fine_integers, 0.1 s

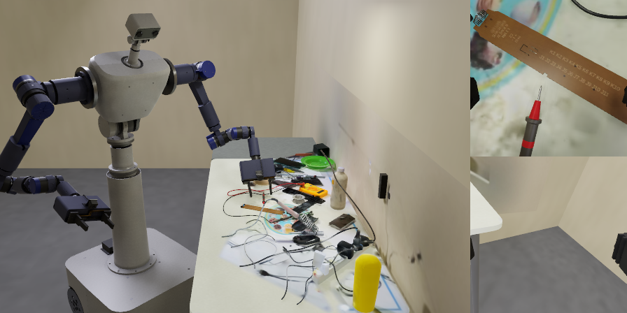R 588 -441 205, 98 -2 -19, 5 -95 32, 82. L 568 319 60, 49 -29 -82, -57 -82 -5, 82. Base. Camera 1700 -944 849, -67 66 -34, 70 72 0
58790,-44082,20468,22415,3529,18405,8200,56808,31876,6027,27359,-8837,8833,8200,0,0,0

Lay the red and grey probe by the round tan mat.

58800,-44104,20484,22408,3525,18408,8200,55744,33816,4275,27665,-10419,6241,8200,-2,-1,1
